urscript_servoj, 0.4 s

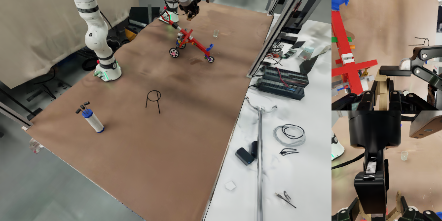R joints 31 2 14 -117 52 142 -81, 414 20 344, -1 70 -71, 100 2 0, 70. L joints -25 1 -21 -123 -56 145 -5, 412 6 326, 1 -70 -71, 2 -71 70, 21. Camera 855 -1124 852, -29 49 -82, 87 49 -2
servoj([0.5432, 0.0375, 0.2358, -2.0447, 0.9129, 2.4738, -1.4200]) # right
rq_move(53) # right
servoj([-0.4438, 0.0227, -0.3625, -2.1454, -0.9743, 2.5300, -0.0895]) # left
rq_move(194) # left

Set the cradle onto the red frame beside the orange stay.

servoj([0.5429, 0.0347, 0.2365, -2.0480, 0.9144, 2.4742, -1.4207]) # right
rq_move(18) # right
rq_move(254) # left
